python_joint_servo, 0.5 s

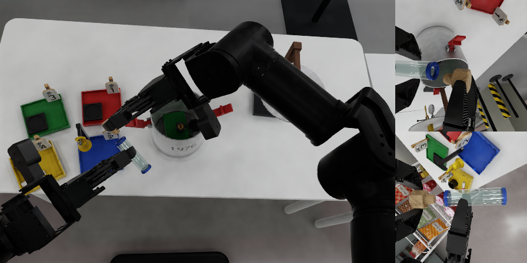R joints -77 -15 75 -67 92 -63 -26, 451 148 284, -20 77 -60, -74 28 61, 29. L joints 25 43 0 -138 111 25 36, 394 117 238, 67 -55 -50, 4 -64 76, 28. Camera 168 21 962, 36 -9 -93, -2 -100 8
right.servo_j([-1.342, -0.269, 1.308, -1.169, 1.605, -1.091, -0.454])
right.gripper.move(0.029)
left.servo_j([0.440, 0.758, 0.003, -2.406, 1.937, 0.442, 0.633])
left.gripper.move(0.028)

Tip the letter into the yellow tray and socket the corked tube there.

right.servo_j([-1.360, -0.235, 1.324, -1.130, 1.625, -1.092, -0.483])
right.gripper.move(0.000)
left.servo_j([0.422, 0.767, -0.009, -2.411, 1.922, 0.450, 0.640])
left.gripper.move(0.000)
